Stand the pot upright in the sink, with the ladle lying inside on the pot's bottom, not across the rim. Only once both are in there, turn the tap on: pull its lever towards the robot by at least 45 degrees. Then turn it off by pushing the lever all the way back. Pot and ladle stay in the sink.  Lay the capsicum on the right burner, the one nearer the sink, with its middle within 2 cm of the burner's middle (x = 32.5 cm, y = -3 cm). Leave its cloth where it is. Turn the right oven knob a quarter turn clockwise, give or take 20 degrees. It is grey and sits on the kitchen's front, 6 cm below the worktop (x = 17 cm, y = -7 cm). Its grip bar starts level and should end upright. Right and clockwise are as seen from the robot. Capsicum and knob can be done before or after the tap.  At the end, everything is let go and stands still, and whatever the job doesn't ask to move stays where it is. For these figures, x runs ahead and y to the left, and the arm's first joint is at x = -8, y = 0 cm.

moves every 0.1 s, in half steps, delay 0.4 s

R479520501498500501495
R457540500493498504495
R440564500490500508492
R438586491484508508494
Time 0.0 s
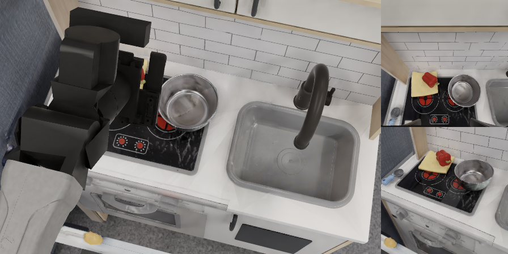C568 R477663333517567572597501477074

R441594490482512508500
R466572489486514507500
R469576492486518507491
R464586495486520507492
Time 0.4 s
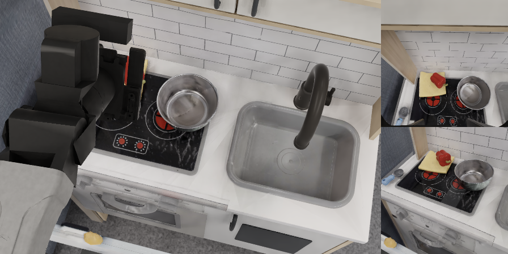C568 R469666335513567573598502481062

R452598494482520506500
R450606494480522507493
R452604494482524508491
R454600493484524506500
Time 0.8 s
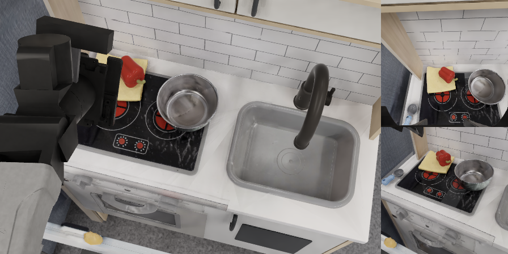C568 R460673337512568572597506478053

R454602493484526506493
R454602493484526506491
R457600491484524504500
R460596488484524504493
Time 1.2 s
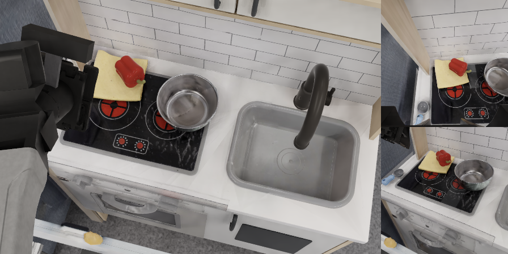C568 R451682338513571569596509473046

R464588487485522502492
R472582487487520503500
R479572487489518502500
R487562485490516500500
